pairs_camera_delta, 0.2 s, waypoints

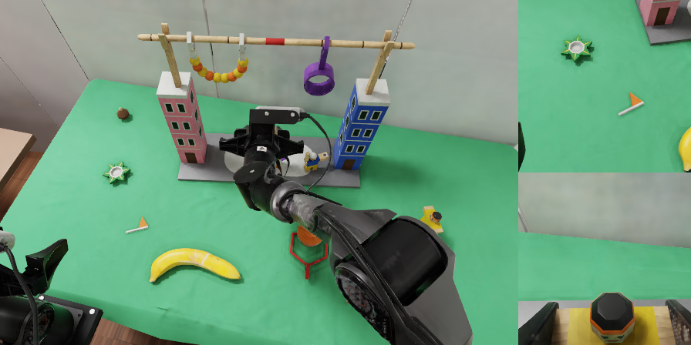R 8 -89 733, 5 -49 87, 100 4 -3, 57. L -340 102 500, 18 -36 91, 98 15 -13, 100. Camera 724, 0 -51 -86

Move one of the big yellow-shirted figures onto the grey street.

R: position x=+1 y=-10 z=-17 rotation rx=+0.4 ry=-0.2 rz=+0.1 grip=-41 | L: position x=+0 y=+0 z=+0
